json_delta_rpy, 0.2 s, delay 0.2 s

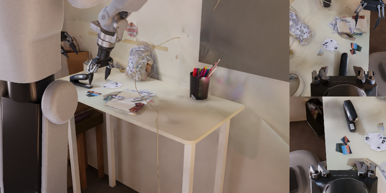R 339 -39 85, 14 34 -93, 93 -37 0, 78. L 466 171 141, -3 -65 -76, -100 4 0, 69. Camera -837 -779 596, 84 38 -39, 41 -91 0

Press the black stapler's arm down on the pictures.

{"right": {"position": {"x": -2.1, "y": -2.9, "z": 2.9}, "grip": 0.78}, "left": {"position": {"x": 0.1, "y": 0.9, "z": 0.1}, "grip": 0.69}}
